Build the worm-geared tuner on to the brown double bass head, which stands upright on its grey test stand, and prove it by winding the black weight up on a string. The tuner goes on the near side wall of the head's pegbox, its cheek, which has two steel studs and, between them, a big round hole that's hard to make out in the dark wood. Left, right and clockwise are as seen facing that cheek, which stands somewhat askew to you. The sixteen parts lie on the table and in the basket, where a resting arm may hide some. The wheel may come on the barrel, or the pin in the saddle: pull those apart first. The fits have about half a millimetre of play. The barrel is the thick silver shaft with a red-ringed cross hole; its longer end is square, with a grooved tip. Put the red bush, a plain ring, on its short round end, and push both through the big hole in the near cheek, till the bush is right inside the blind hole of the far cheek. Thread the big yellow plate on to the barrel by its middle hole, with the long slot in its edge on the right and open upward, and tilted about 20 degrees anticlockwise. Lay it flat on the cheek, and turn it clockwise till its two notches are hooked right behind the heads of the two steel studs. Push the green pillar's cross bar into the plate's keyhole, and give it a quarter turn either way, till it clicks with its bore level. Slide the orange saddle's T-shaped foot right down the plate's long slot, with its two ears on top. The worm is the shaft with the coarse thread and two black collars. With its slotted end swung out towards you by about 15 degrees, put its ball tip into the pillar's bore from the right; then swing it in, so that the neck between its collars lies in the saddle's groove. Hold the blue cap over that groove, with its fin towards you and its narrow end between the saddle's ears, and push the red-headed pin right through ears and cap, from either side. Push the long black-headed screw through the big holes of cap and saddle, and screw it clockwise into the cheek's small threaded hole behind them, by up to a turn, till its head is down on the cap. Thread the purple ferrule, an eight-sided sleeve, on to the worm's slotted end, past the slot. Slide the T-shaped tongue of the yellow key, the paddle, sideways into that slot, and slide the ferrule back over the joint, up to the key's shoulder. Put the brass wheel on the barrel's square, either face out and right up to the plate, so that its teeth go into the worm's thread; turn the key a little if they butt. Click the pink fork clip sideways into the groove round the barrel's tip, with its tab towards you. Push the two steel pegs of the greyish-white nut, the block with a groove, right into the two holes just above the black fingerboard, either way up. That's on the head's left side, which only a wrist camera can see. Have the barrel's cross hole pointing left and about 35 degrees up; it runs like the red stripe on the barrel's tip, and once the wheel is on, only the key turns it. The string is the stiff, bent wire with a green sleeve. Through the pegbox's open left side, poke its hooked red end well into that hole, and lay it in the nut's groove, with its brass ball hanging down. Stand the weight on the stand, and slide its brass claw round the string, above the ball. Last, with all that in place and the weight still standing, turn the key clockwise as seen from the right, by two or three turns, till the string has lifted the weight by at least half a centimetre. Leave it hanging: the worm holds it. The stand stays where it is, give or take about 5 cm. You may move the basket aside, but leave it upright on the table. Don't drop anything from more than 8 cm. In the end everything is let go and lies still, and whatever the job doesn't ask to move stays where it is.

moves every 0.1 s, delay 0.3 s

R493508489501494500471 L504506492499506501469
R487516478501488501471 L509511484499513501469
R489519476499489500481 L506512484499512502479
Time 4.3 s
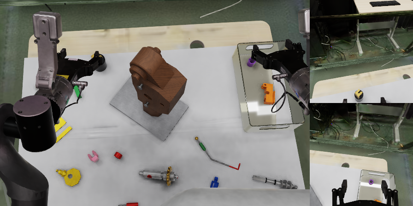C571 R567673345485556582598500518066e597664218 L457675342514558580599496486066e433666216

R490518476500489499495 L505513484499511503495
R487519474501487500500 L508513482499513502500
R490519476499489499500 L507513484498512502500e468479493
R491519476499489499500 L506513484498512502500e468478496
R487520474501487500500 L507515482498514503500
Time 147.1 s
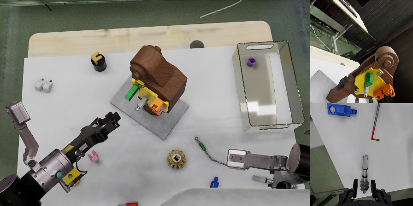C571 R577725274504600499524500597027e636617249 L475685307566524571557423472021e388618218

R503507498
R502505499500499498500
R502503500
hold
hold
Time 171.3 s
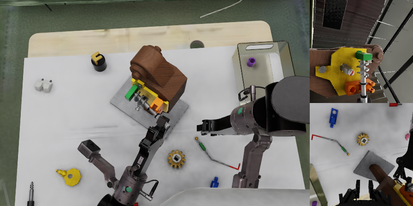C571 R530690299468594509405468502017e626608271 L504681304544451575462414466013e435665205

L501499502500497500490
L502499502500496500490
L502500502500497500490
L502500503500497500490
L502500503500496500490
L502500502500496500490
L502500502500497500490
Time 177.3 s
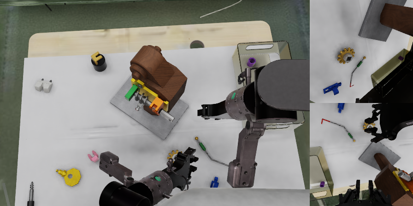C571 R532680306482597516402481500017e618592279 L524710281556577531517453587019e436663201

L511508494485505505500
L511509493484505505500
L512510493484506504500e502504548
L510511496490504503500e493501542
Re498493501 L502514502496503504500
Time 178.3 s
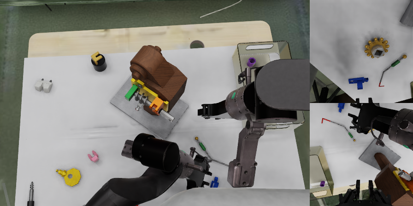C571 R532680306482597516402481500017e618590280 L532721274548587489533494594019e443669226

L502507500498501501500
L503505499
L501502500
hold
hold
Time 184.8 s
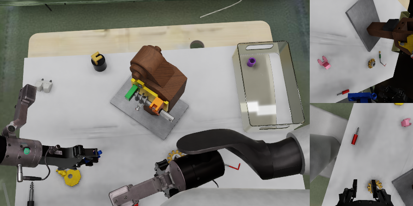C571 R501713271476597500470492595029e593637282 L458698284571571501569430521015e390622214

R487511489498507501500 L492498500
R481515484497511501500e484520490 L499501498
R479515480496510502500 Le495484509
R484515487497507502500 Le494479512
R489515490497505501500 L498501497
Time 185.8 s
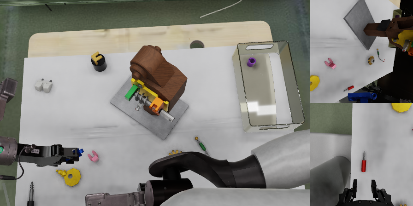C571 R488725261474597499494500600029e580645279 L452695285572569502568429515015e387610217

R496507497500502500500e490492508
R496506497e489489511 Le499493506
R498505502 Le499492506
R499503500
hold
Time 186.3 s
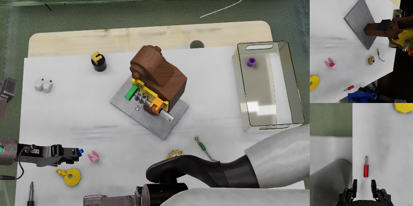C571 R487729260474597499496500600029e577643281 L452695284572570501569429515015e386607220

hold
hold
R499503500
R499506501
R499507501
R499508500e493492507
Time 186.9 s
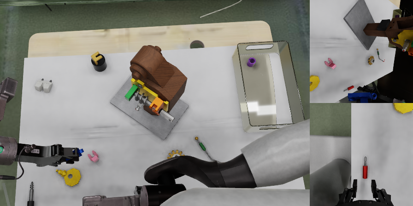C571 R486730260474597500496499600029e575642283 L452695284572570501569429515015e386605221

R499508500499499500500e492490508
R500507505
R499507504
R499504501
R499504500
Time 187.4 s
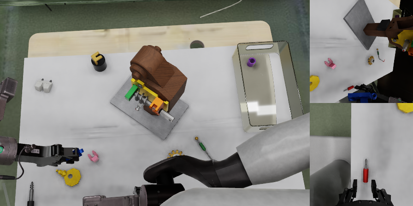C571 R486734260474597499495500600029e573640284 L452695284572570501569429515015e386605221

R499506499
R499508499
R499505499
R499504499
R498506499
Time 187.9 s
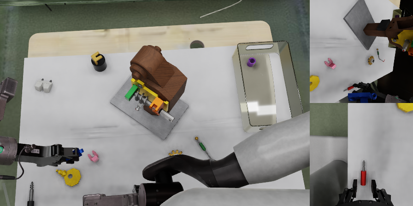C571 R485736261474597499495500600029e572641284 L452695284572570501569429515015e386605221

R498508499
R499505499
R500502499
R500502499
R500503499
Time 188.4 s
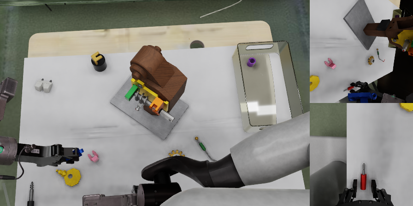C571 R484739261474597499495500600029e570641283 L452695284572570501569429515015e386605221

R500503499
R500503499
R500502499
R500502499
R500503499
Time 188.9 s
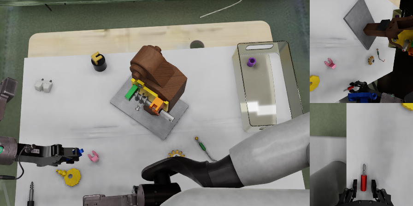C571 R484740261474597499495500600029e570642283 L452695284572570501569429515015e386605221

R500500500
R500500500
hold
hold
hold
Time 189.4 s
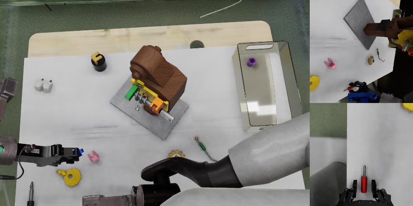C571 R484740261474596499495500600029e570642283 L452695284572570501569429515015e386605221

hold
R502500501
R503501501
R503501501500499500484
R502500501500499500484
R502500502501500500489
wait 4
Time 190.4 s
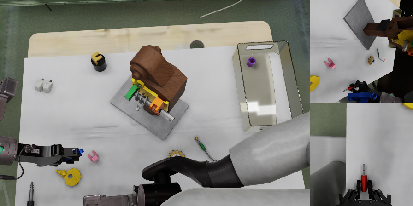C571 R485740261474597499495500600014e570642283 L452695284572570501569429515015e386605221

R500501499
hold
R500501500500500500486
R500501501500500500486
R500500500500500500489
R500500500500500500489
R500500500500500500489
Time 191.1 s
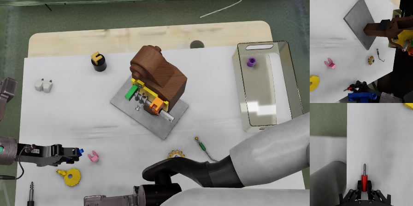C571 R485740261474596499495500600011e571641283 L452695284572570501569429515015e386606220

R500500500
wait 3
R503489500 L512496505502498493490
R506478500499500499490 L524492510505495487490
R515474503498501499490 L524493510505494487490e503515493
R524476505498502499490 L520495507504495490490e502511496
R529479505498503499490 L518496506503496490490
R530480504498503499490 L519495506503496490490
R531482504497503498490e526477508 L518495507504495490490
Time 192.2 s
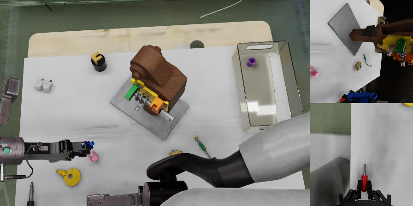C571 R493731260476597496496503600011e578637285 L462691289583555512553416514015e387613217

R532483505497503498490e524473509 L518495507504496490490
R520489507 L511498503502498494490
R520490505498502499490 L511497505502497494490e503508499
R527487503496503498490 L515496507503496492490e505513497
R533485506496504497490e526472502 L518496506503496490490
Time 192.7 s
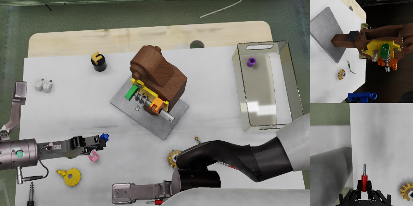C571 R506724262478597493501507600011e590628288 L470689291589541519540409511015e390621214

R520490504498502499490e512477504 L511497504502497494490
R520489508498503499490 L511497505502497494490
R527486508494504498490 L515495506503496492490
R532484512494506497490 L518495507503495490490
R520490509498504498490 L511498504502497494490
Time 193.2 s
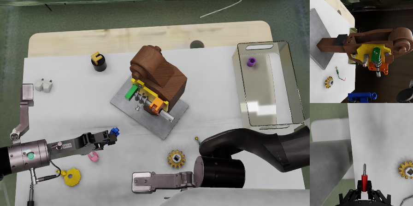C571 R518718263481597487506515599011e600619288 L476686295592528527527404508015e393628213

R518488509496505499490 L512498505502497494490
R523483511492508499490e518471494 L516495508504496491490
R524482518493509499490e518468493 L519495507504496490490
R521479521493509500490 L524496509503496491490
R518475521491511501490 L531495511503496491490
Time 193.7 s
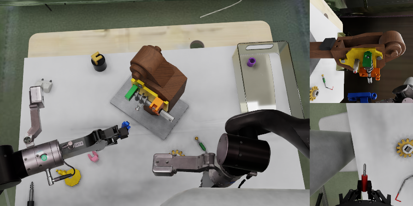C571 R530711266482595476517527595011e610609284 L484683298593512534512401503015e398637211

R514480519494509501490 L527496509502497493490
R509478519494509502490 L513499505501499497490
R508472519492511504490e511479489 L502501502
R506476520495510503490e508480492
R503476520495509504490
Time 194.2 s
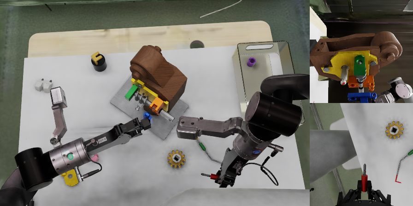C571 R538700273476590465531541586011e619598279 L496681302592499539499400499015e405647211

R499471519493510506490
R499476520495509505490
R490479521496508506490
R482478522495509507490e493491506
R482480521496508506490e491490508
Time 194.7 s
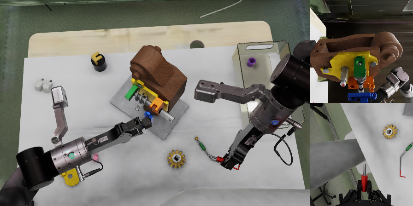C571 R539687282462583459541555573011e622592276 L495681302592499539499400499015e406647211

R480487521497506505490
R473491520497506506490
R471493518497505506490
R482497512498503504490
R484498510499502503490
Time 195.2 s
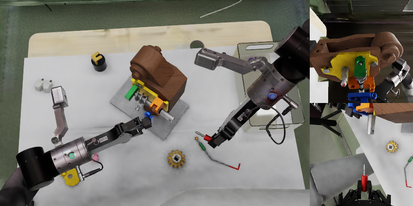C571 R526678293446573459543566561011e618590279 L495681302592499539499400499015e406647211

R483499509499502503490
R484499509
R488500507499501502490e489497508
R489499506e490496507
R493500505500501500490
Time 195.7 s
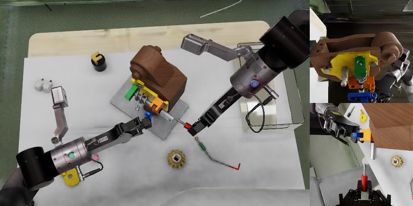C571 R519677297441570459542570558011e613592283 L495681302592499539499400499015e406647211

R493499505
R493499505500501501490
R492499505
R493500504500501502490
R495499503
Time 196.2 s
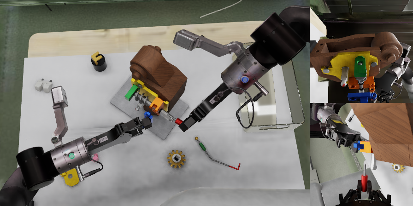C571 R514677299439568459542571556011e610592286 L495681302592499539499400499015e406647211

R498499501
R498498501
R499498500
hold
hold
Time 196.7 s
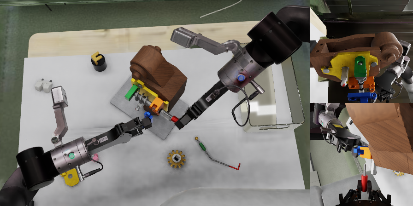C571 R513677300438567460542572556011e609592287 L495681302592499539499400499015e406648211

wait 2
L502500501499499499490
L504500502
L504500502
L502500503
L501500503
L502500503
L502500502
L502499502
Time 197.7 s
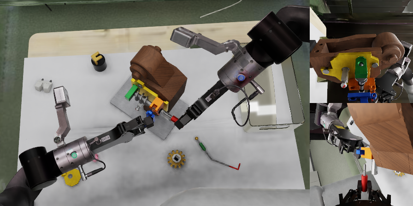C571 R513677300438567460542572556011e609592286 L497682303592499540499400500015e407648211

L502499502
L502499502
L502500502
L502500502
L502500503
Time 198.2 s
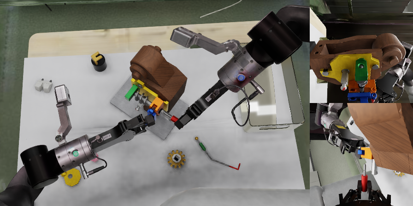C571 R513677300438567460542572556011e609592286 L497681304592499540499400499015e407649212

L502499503
L502499503
L502499502
L502500502
L502500502
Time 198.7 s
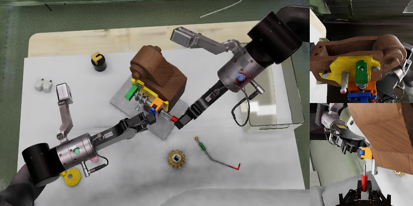C571 R513677300438567460542572556011e609592286 L498681305592499540499400500015e408650212

L502500502
L502499502
L501499502
L501500502
hold
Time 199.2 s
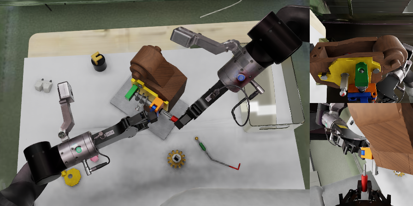C571 R513677300438567460542572556011e609592286 L499682306592499540499400500015e409651213

L500500500
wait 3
R497500501
R494500502
R493501503500500499490
R494502503
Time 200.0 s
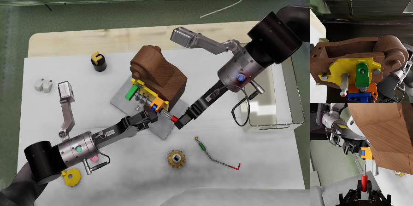C571 R512677300438567460541572556011e608592287 L499682306592499540498400500015e409651213

R497502501
hold
hold
hold
R500502501500501498490
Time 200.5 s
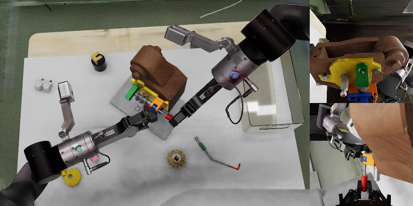C571 R510677301438568460542571556011e606592288 L499682306592499540499400500015e409651213

R500502501
R499501501
hold
R499500501
R498500501
R498500502e494495503
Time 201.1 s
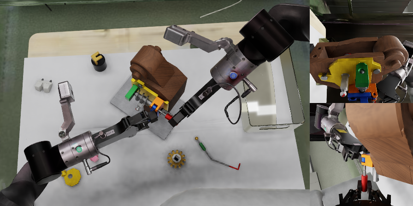C571 R509677302439569461543571556011e606592288 L499682306592499540499400500015e409651213

R498500502e494494503
R499500502
R499501502
R499501502
R499501501
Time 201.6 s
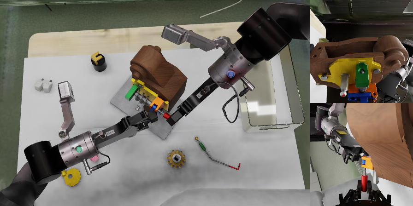C571 R508677302439569461543571556011e604591289 L499682306592499540499400500015e409651213

R499501501
R498500502
R498500502
R498500501
R498500501
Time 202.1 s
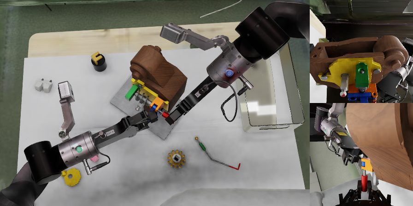C571 R508677303439569461544571556011e603591290 L499682306592499540499400500015e409651213

R498500502e495496502
R498500502e494495502
R499501502
R499501502
R499500502
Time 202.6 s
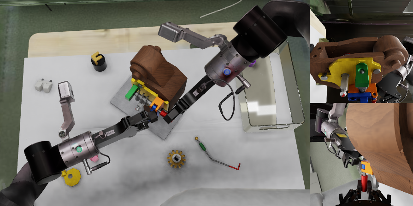C571 R507677304439569461544571556011e602590290 L499682306592499540499400500015e409651213

R499500501
R498501501
R498501502
R498500502
R499500501
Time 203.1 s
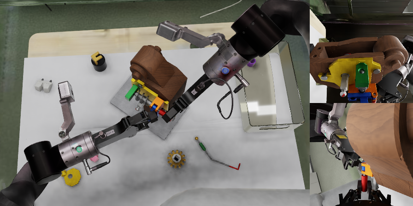C571 R506677304439569461543571556011e601590291 L499682306592498540499400500015e409651213

R499501501
R498501501
R499500501
hold
hold
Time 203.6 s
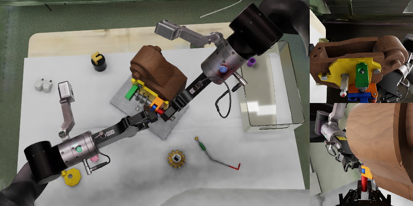C571 R505677305439569461544571556011e600590291 L499682306592499540499400500015e409651213

hold
hold
R500501500 L500500500500500500514
L500500500500500500506
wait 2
R500501500500500499514
R500501500500500499506
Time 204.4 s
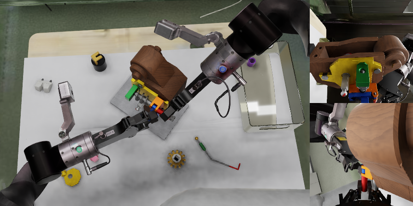C571 R505677305439569461543571556011e600590291 L499682306592499540499400500021e409651213

hold
hold
hold
hold
hold
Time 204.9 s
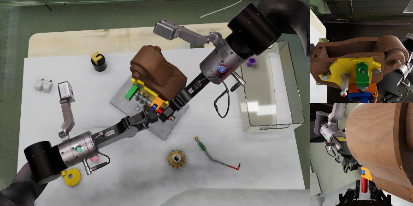C571 R505678305439569461544570556017e600589291 L499682306592499540499400500021e408650213

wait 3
R508492504 L489500495
R515484508 L478500490500501501500
R516484505505496505500 L475503485503504509515
R514488499510493509500 L478503482505506515515
R509493491511491511500 L482500483507507516510
R505496488511491511500 L487501484507507517500
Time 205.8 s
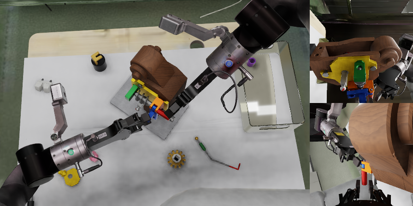C571 R510673307439569461539569561017e604588289 L492681302593504537505400496029e403644212

R504498486511491510500 L489501486507507517500
R505500486511490510500 L489502487508508516500
R505500486510490511500 L489503488508508515500
R506501485510491511500 L489503488508508515500
R506501485511491510500 L488503488508509516500
